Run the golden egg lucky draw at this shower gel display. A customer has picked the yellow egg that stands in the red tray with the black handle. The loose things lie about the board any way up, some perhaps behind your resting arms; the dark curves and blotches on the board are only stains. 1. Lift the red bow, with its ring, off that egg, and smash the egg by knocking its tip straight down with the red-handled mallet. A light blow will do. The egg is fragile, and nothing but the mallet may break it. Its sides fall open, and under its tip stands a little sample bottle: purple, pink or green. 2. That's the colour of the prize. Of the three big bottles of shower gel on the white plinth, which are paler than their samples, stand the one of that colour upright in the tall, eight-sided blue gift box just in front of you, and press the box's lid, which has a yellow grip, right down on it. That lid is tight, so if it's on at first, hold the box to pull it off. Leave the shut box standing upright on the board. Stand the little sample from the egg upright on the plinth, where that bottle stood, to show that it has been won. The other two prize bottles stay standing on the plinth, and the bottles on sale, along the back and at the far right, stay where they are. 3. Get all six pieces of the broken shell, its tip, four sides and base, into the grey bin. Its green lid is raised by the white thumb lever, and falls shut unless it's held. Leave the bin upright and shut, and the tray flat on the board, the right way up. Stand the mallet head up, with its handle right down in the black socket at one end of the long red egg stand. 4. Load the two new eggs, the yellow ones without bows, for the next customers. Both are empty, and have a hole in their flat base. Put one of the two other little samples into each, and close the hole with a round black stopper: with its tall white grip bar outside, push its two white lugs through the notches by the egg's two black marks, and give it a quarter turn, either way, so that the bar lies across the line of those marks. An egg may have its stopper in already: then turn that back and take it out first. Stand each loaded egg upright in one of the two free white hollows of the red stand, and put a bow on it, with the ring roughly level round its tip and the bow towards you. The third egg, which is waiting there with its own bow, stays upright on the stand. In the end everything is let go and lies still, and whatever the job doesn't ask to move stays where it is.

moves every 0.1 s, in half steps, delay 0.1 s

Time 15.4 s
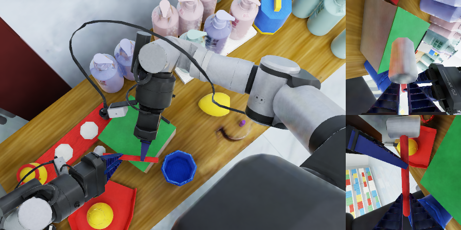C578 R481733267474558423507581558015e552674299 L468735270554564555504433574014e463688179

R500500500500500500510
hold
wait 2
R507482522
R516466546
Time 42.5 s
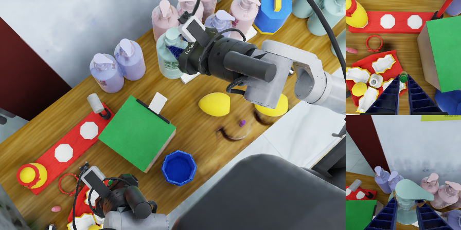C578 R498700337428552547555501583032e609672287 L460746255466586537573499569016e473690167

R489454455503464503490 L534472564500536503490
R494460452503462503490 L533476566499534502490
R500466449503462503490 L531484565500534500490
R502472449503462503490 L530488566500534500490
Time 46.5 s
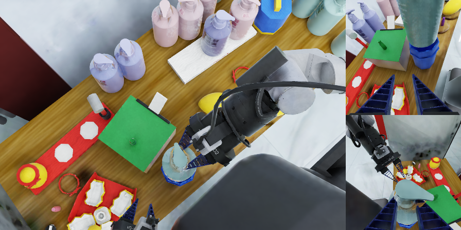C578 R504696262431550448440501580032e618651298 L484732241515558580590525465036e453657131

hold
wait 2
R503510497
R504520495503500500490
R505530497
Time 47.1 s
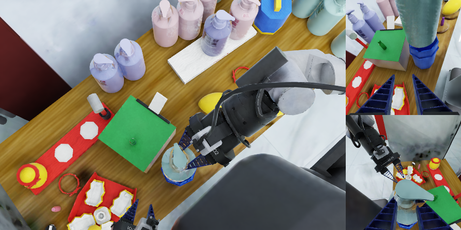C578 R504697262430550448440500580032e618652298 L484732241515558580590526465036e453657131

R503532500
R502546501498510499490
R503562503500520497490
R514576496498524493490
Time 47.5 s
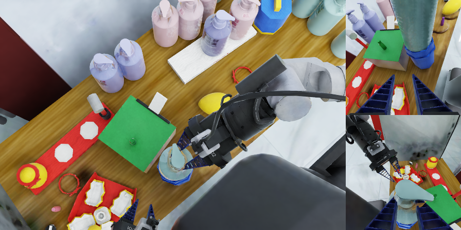C578 R503703262427550452444498583032e619655294 L484732241515558580590526465036e453657131

R501560496497526500490
R503560497498526499490
R505562497498524499490
R504560495498524499490
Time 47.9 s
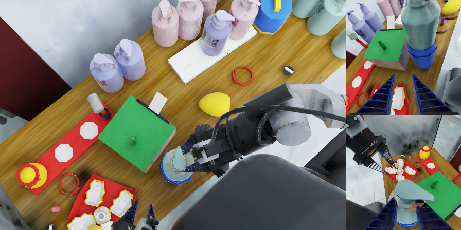C578 R504715263421550465458499591032e623661283 L484732241515558580590526465036e453657131

R504564495498524499490
R504562495497524497490
R505562497497524497490
R505554494498514499490
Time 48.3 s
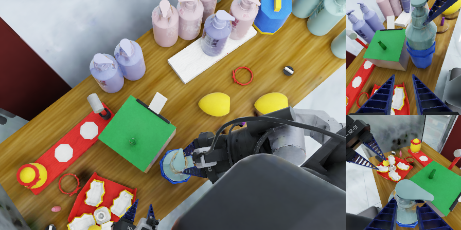C578 R504728263416550481477499597032e624667268 L484732241515558580590526465036e453657131

R505548491
R502528494498500499525
R501510496498500499525e498500511
R504506493501498498518
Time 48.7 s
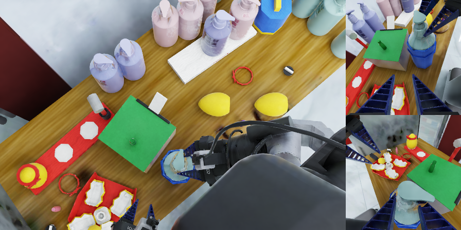C578 R503734263414549485482500598046e623669264 L484732241515558580590526465036e453657131

R508510491
R509510492
R508510494
R509510492
R530502497
R550496501
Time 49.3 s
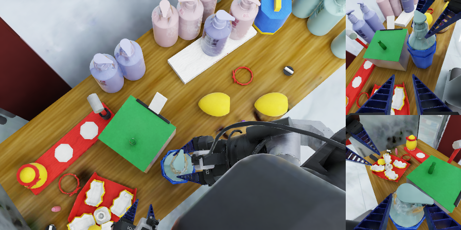C578 R503734263414549485482499598056e623669265 L484732241515558580590526465036e453657131

R561496503
R561494503
R536472510493492486495
R511450521487486478495e500464558
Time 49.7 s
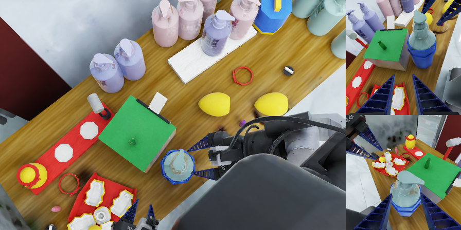C578 R512731266414549485482499598056e629659272 L484732241515558580590526465036e453657131

R487440533494486479492e482484566
R481456531497486479494
R466478526505492483493
R455498524509496484500
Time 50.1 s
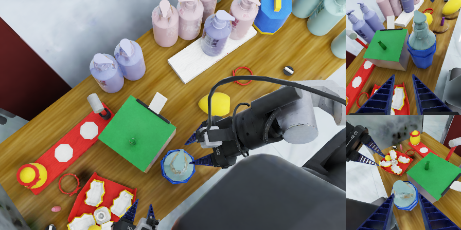C578 R511720270423559474475511596047e626656283 L484732241515558580590526465036e453657131

R446510516510498485495
R443518516513498485500
R444524515512498484495
R446526516512498484500
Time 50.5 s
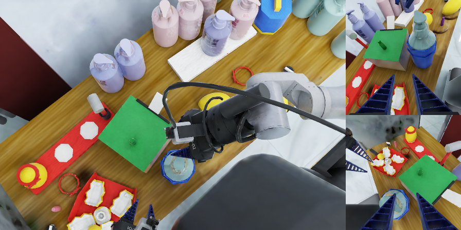C578 R498720275431569478475506597041e610670289 L484732241515558580590526465036e453657131

R452534519510500482500
R454540519510500480500
R463544518510500480500
R470542516507502483500
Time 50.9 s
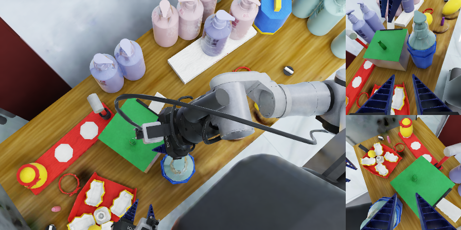C578 R486725278439577483476502597039e592677294 L484732241515558580590526465036e453657131

R482540514506502484500
R494528510505500488500
R498524509504500490500
R496526510504502490500
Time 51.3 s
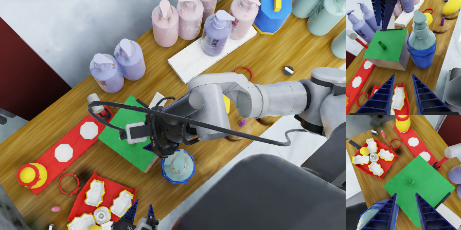C578 R481730279444582485476501597039e581679295 L484732241515558580590526465036e453657131

R496526510505502491500
R501524508505500491500
R502522507504500490500
R502520507502502491500
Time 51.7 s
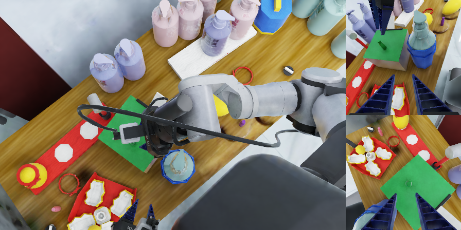C578 R479732280447584487477500597039e577680295 L484732241515558580590526465036e453657131

R502520507504502493500
R503520508504500493500
R503518508504500493500
R508516507502500494500
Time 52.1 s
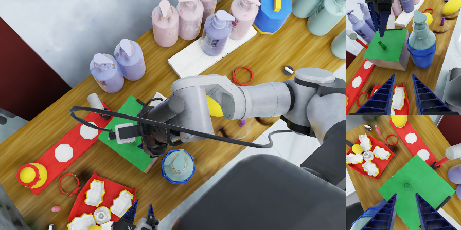C578 R477734281449585488477500597039e574680295 L484732241515558580590526465036e453657131

R510514504
R510512504
R512512505
R512512505
R512512505
R512512505
R512512505
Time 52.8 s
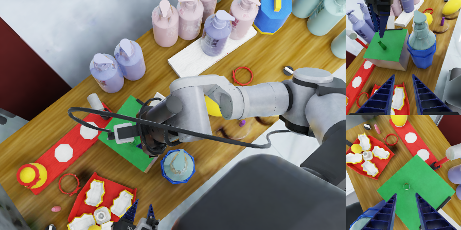C578 R477734281449585488477500597039e573680295 L484732241515558580590526465036e453657131

R509508505
R505506504
R503504503
hold
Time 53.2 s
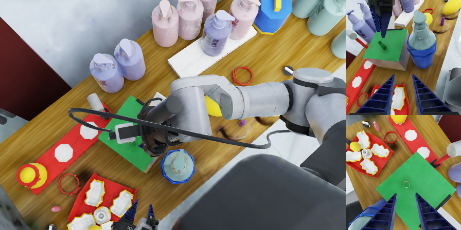C578 R478735282450586489477500597039e573680295 L484732241515558580590526465036e453657131

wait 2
R490522499
R480544498
R474550493
R476544495
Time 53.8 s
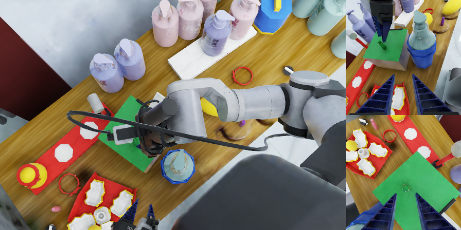C578 R475741282451586489477499597038e572681293 L484732241515558580590526465036e453657131

R484526494
R493508496498500499468
R497500497500500500468
R497498497500500500481
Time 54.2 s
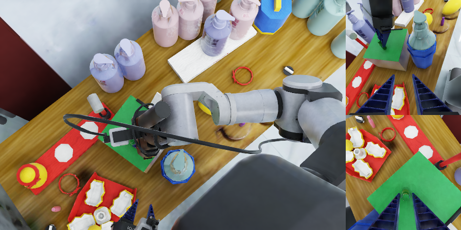C578 R473746281451587489477500597021e569682292 L484732241515558580590526465036e453657131

R498498499500500500491
R498500496498500499491
R498500496500500500491
R500460497
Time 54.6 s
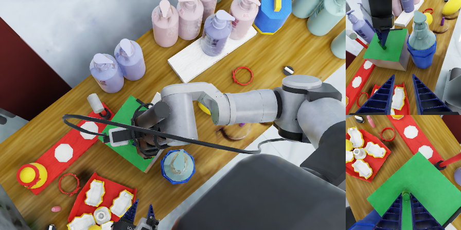C578 R473746281451587489477499597016e569682292 L484732241515558580590526465036e453657131

R500422497
R493438502
R493478502
hold
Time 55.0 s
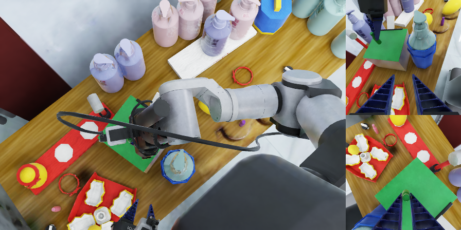C578 R473736281451587489477499597016e568681294 L484732241515558580590526465036e453657131

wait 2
R503500530500512503490
R508500560502524504490
R513502576505530504490
R512500572503528505490
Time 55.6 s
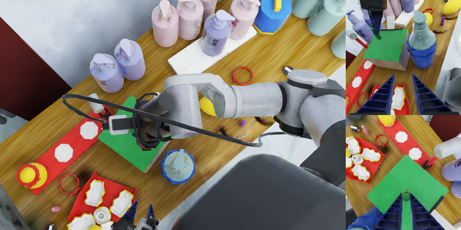C578 R474737289449586496488498599016e571681294 L484732241515558580590526465036e453657131

R513502570503528505490
R513502573503530505490
R516508570502528504490
R517510571500528503490
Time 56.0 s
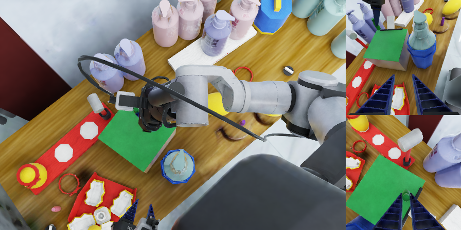C578 R476737303446584508509496600016e576681293 L484732241515558580590526465036e453657131

R523514571499528502490
R524516569499528502490
R528520568498528499490
R528522565496528499490
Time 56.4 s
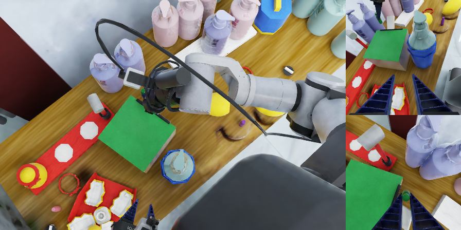C578 R481740317448584518528497596016e578681293 L484732241515558580590526465036e453657131

R531524562496528499490
R534526559496528499490
R536528556496526499490
R537530551496526499490
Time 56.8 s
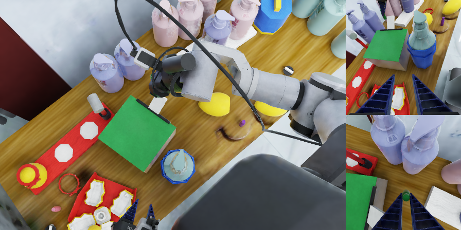C578 R487745329453585525546499589016e579681292 L484732241515558580590526465036e453657131

R543532548496528499490e503512481
R543532545497528500490e503512479
R548534542498528499490
R551534539498528499490
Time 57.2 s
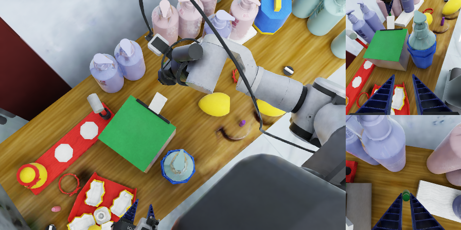C578 R496751339459586532562501578016e580683290 L484732241515558580590526465036e453657131

R552536535498526499490
R553536536498526499490
R553536536498528499490
R552536535498528499490
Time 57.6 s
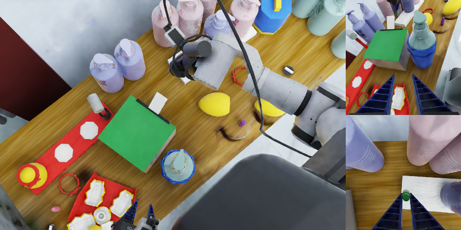C578 R507758347467586538576500565016e582684288 L484732241515558580590526465036e453657131

R538544523498520499490
R525552514500512500490
R510542504
R504528501
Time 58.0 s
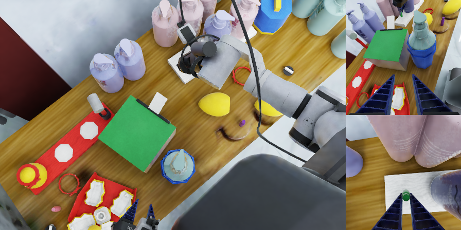C578 R514767352472587542584500555016e581685286 L484732241515558580590526465036e453657131

R497512500500500500517
R497504497500500500517
R494500498500500500513
R497500497
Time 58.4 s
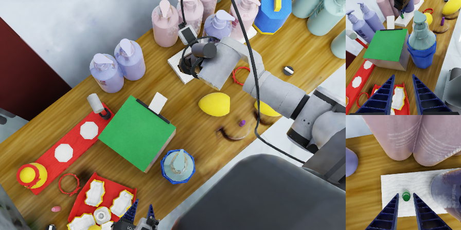C578 R515769352473587542584500554030e580685286 L484732241515558580590526465036e453657131

hold
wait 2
R504482490
R509464481
R513454482
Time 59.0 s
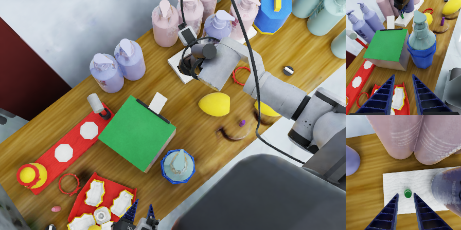C578 R515767350473587541584500554031e581685285 L484732241515558580590526465036e453657131

R513452482
R539450489497500495500
R565450496492500491500
R578448502492500491500e547482507
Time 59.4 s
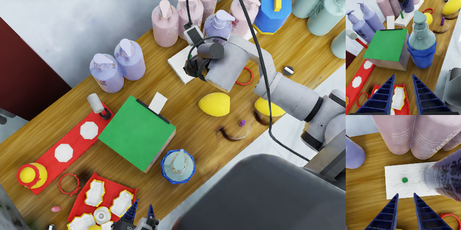C578 R519759347474588540584500554031e587684284 L484732241515558580590526465036e453657131

R575448499492500491500e544482504
R573448505492504493505
R570448514494506495505
R571450522494510498500
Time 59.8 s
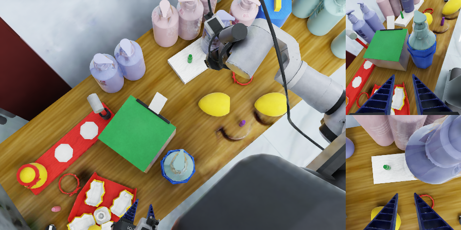C578 R536748347481592534585498553034e598680286 L484732241515558580590526465036e453657131

R568448528496512499500
R567448535497514500500
R564448540497516503500
R565448544499516504500
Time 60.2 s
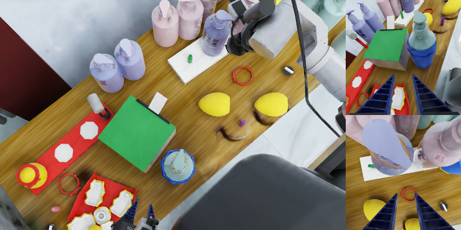C578 R550738352484594532589499546035e605674289 L484732241515558580590526465036e453657131

R568450544499518504500
R564458543497518503500
R558466543499518502500
R537480527500512500500
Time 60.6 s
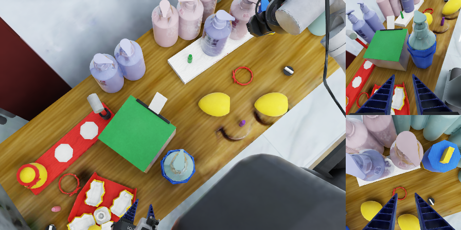C578 R562729360486594532594502535035e609669291 L484732241515558580590526465036e453657131

R533488529502514501505
R541490538500518503505
R544496550502520501500
R539508550500520500500
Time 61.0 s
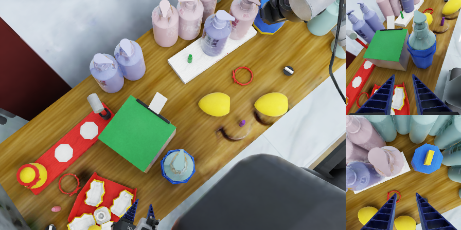C578 R570727367489594533597503524039e610667293 L484732241515558580590526465036e453657131

R533524550501522498500
R529532552501524498500
R523538544501522498500
R517536536501518498500
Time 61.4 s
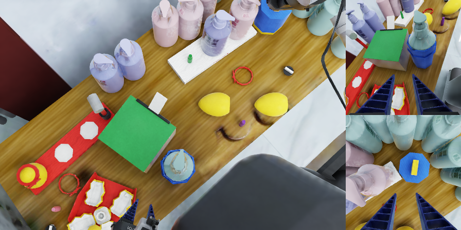C578 R577730376494593535599502511040e606666297 L484732241515558580590526465036e453657131

R512532529501514498500
R507520517500508500500
R505516512500506500500
R505516515500508500500
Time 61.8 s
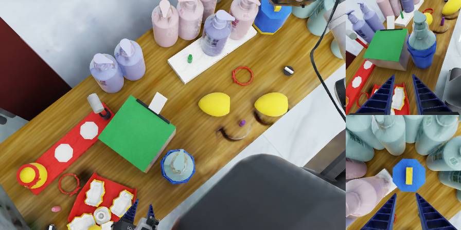C578 R580736383499593537600501500040e602667300 L484732241515558580590526465036e453657131

R504516514500508500500
R504514511
R503512508501504498500
R503510508
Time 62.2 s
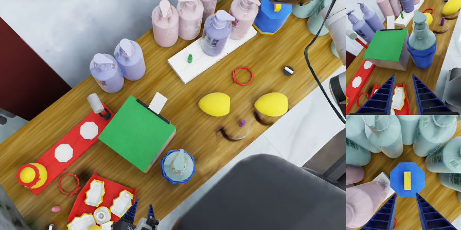C578 R581739385501593537600501496040e599667301 L484732241515558580590526465036e453657131

R501510508500504500500
R503510508
R502510507500504500500
R502506504
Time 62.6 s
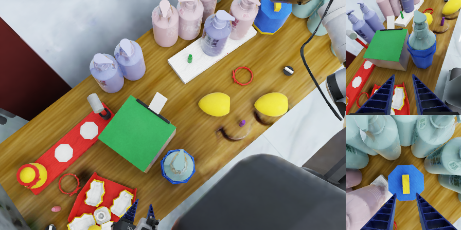C578 R582741387503593537600500493040e597667303 L484732241515558580590526465036e453657131

hold
hold
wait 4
R499522507500498500500
R501544514500496500500
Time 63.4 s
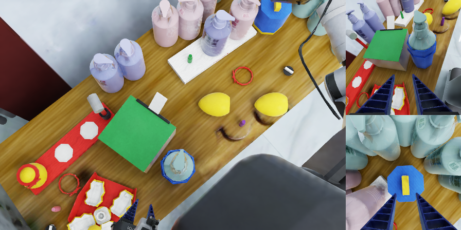C578 R582742388503593538600500493040e596666303 L484732241515558580590526465036e453657131

R502554513
R504550514
R501528508500500500466
R500510500500500500466
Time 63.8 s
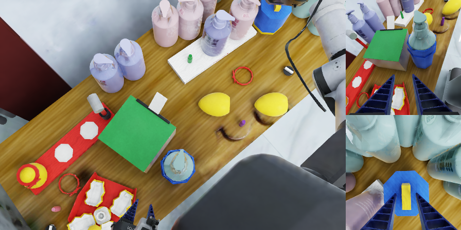C578 R582751391502593538600500494033e591666306 L484732241515558580590526465036e453657131

R500500500500500500479
R501500498500500500491
R501500498500500500491
R500500500500500500491
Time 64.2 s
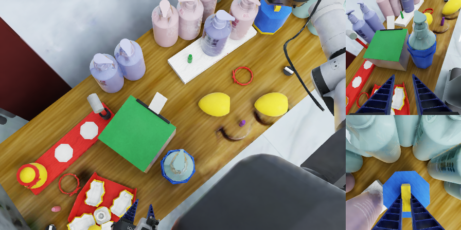C578 R582751391502593538600500494016e590666306 L484732241515558580590526465036e453657131

R501484498
R503466497
R508446497
R512436492
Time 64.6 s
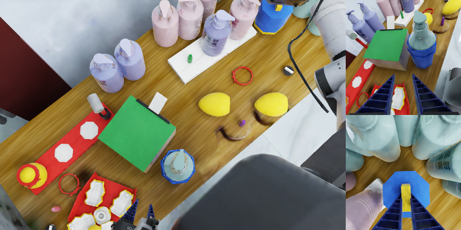C578 R582747390502593537600500494016e592666305 L484732241515558580590526465036e453657131

R510460495
R503484500
hold
hold
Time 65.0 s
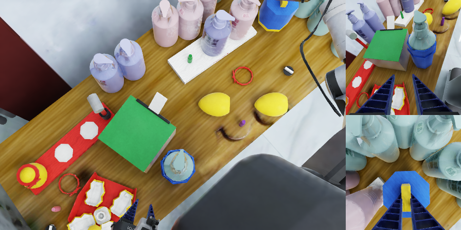C578 R584741389502593538600500495016e597666304 L484732241515558580590526465036e453657131

hold
hold
R494478471497486497490
R489460440494470492490
R488448431496462489490
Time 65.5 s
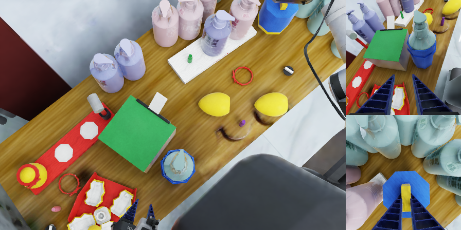C578 R583739385501593536600499501016e600666302 L484732241515558580590526465036e453657131

R487448433498462490490
R486448431495462490490
R487448430495462490490
R484448433497462492490
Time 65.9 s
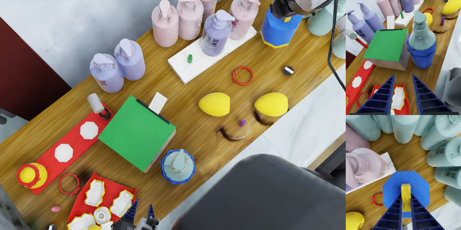C578 R580729370498595532596492528016e611664295 L484732241515558580590526465036e453657131

R484452433497464492490
R480456438497466495490
R478460441495466496490
R486474464497478497490e528460501
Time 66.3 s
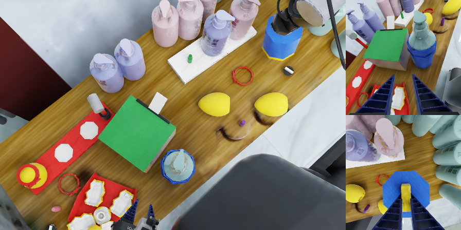C578 R576720356495596527585490552016e618660291 L484732241515558580590526465036e453657131

R482476466498478499490e529454504
R477474450496470499490
R481480464497478500490
R478480467497480503490
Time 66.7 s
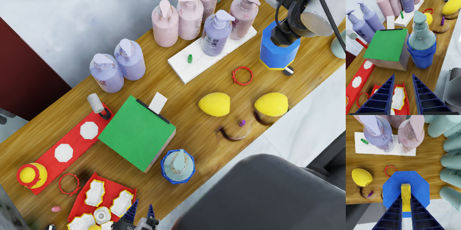C578 R571715347490597523575491566016e622653291 L484732241515558580590526465036e453657131

R467476453495472503490e517462505
R460474449493466505490e517456507
R457476452495466506490
R454478452492468509490
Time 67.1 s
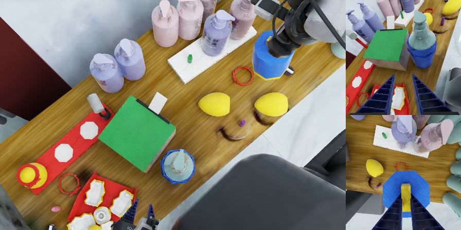C578 R564710338483597516560497580016e625648292 L484732241515558580590526465036e453657131

R452478452492468509490
R453476453494468510490e501474514
R453476451494466510490e501470517
R457480452493468508490
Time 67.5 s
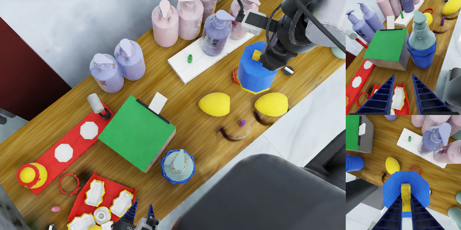C578 R554706327473596505539506592016e624646294 L484732241515558580590526465036e453657131

R452480452493468508490
R450480451492466509490
R453478451492466509490
R453480451492468509490
